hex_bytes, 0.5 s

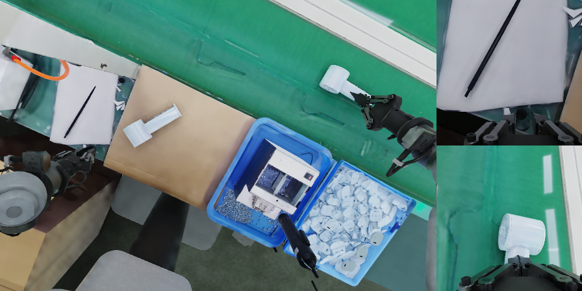R 357 699 13, -31 84 45, 37 -33 87, 0. L -353 748 -142, 2 99 16, 99 -1 -10, 22. Camera 760, 1 98 -17, 100 -1 0

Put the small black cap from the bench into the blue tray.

7FC8047FC80080080049E80B7F78137F87FB7E6DD8
